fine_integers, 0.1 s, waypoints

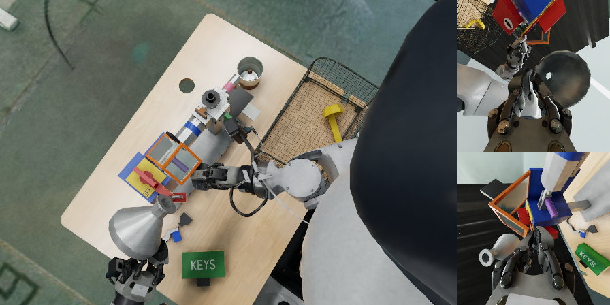R 349 44 282, 85 41 -33, -30 -14 -94, 0. L 331 201 327, 16 -99 0, 76 12 64, 3. Camera 220 101 1107, 11 -17 -98, -84 -54 0
34852,4363,28216,-16780,10595,-7477,0,33074,20133,32656,13895,7917,-5644,346

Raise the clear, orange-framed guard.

37896,3876,33508,-16762,10585,-7546,0,33076,20164,32605,14021,7828,-5622,0
